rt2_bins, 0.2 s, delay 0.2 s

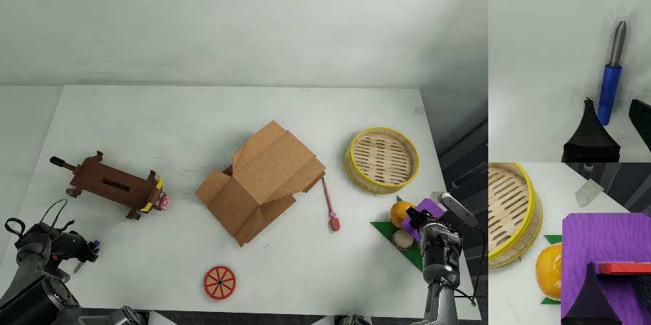R 267 -502 128, 38 -42 -82, -75 -66 -1, 39. L 202 460 25, 8 -4 -100, 47 88 0, 41. Camera 62 -21 943, 42 2 -91, 2 -100 -2

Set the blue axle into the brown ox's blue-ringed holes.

0 127 128 129 128 128 128 255 128 128 128 128 128 128 154
